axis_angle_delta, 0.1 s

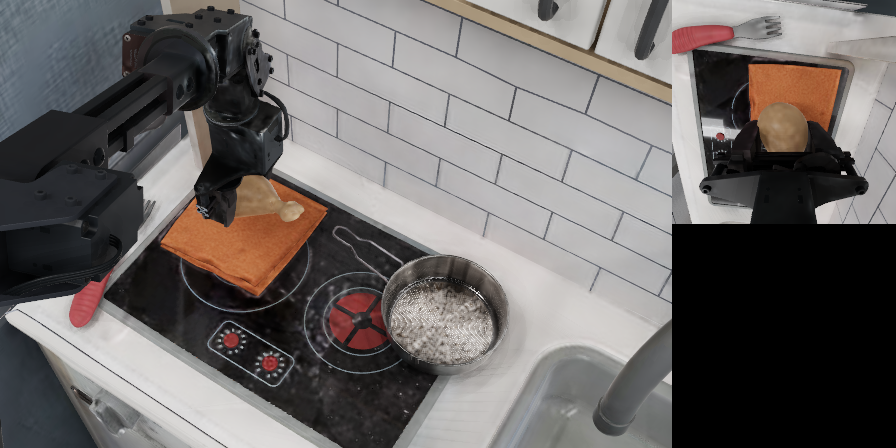R 348 138 69, -3 0 -100, 99 15 -3, 46. Camera 43 -172 628, 47 33 -82, 58 -82 0

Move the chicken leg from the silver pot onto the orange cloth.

position: 0.1 1.1 -1.4; rotation: -0.09 -0.50 0.86 1.2; gripper: 4.3
